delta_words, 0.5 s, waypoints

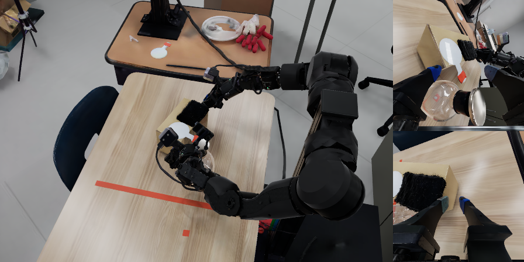R 28 982 914, -72 69 7, 30 22 93, 21. L -25 940 739, -5 38 92, 65 -69 32, 92. Camera 1076, 0 78 63, 100 0 0

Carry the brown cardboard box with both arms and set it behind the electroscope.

R left 44 up 85 near 34 tipnear 2 ccw 6 tipleft 6 open 2 L right 2 up 100 away 16 tipaway 6 cw 4 tipleft 2
